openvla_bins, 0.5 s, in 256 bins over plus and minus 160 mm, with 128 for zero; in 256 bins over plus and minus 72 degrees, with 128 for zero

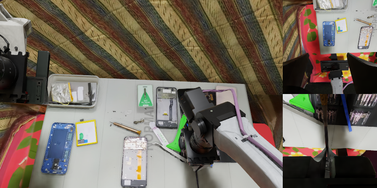R 151 198 710, -1 47 88, 100 -4 3, 5. L -247 5 543, 2 6 100, 100 6 -2, 87. Camera 784, 1 -46 -89

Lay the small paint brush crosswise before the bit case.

138 138 123 130 98 70 0 128 128 128 128 128 128 255
